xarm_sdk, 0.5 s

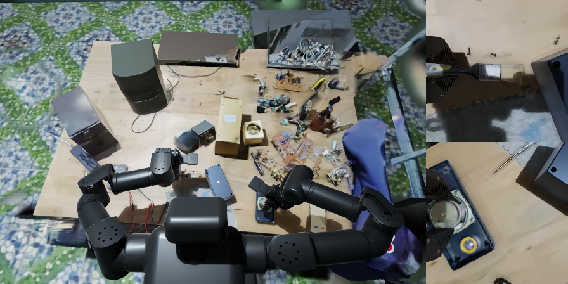R 216 -294 47, 5 6 -100, 82 -57 0, 43. L 364 125 20, 0 0 -100, -100 -1 0, 17. Camera -11 -50 1244, 41 0 -91, -1 -100 -1
right.set_servo_cartesian([215.6, -294.3, 47.4, 179.8, -4.3, 55.2])
right.set_gripper_position(338)
left.set_servo_cartesian([363.7, 124.7, 20.2, 180.0, -0.2, -89.7])
left.set_gripper_position(137)

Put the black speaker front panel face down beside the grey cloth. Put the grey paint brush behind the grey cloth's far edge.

right.set_servo_cartesian([214.2, -293.5, 37.5, 179.8, -4.3, 55.2])
right.set_gripper_position(0)
left.set_servo_cartesian([364.0, 125.0, 15.9, 180.0, -0.3, -89.7])
left.set_gripper_position(0)
